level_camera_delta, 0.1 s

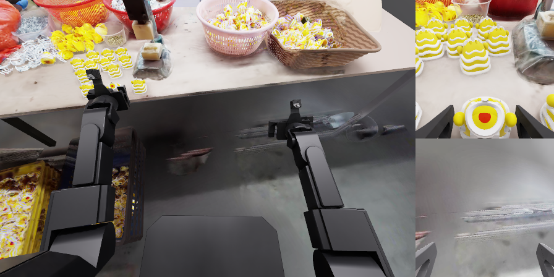R 300 525 382, 9 56 83, 99 -16 0, 99. L -321 423 444, -15 26 95, 99 1 15, 59. Base. Camera 442, 1 86 50, 100 -1 0

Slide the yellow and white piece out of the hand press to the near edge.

L500501498499500500510 B500500500
